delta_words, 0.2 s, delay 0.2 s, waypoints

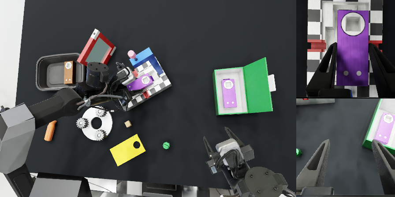R 61 554 -39, -34 58 74, 91 0 41, 55. L -190 659 128, 57 76 30, 48 -1 -88, 40. Camera 730, -22 97 11, 98 22 0

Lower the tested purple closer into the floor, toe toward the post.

R right 0 tipaway 0 open 1 L right 2 up 1 away 7 tipaway 1 tipright 1 close 40
